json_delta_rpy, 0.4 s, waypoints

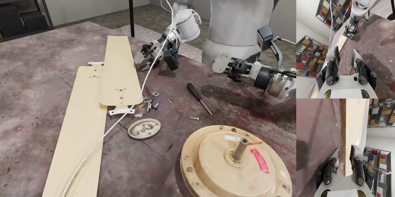R 414 -132 21, 87 -18 -47, 41 -29 87, 28. L 331 135 105, 17 -98 -4, -71 -9 -70, 38. Camera 806 355 384, -51 -57 -65, -74 67 0

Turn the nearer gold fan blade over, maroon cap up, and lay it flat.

{"right": {"position": {"x": 19.3, "y": -13.2, "z": 0.0}, "rotation": {"roll": 0.0, "pitch": -0.1, "yaw": 0.1}}, "left": {"position": {"x": 0.0, "y": 0.3, "z": -0.2}}}
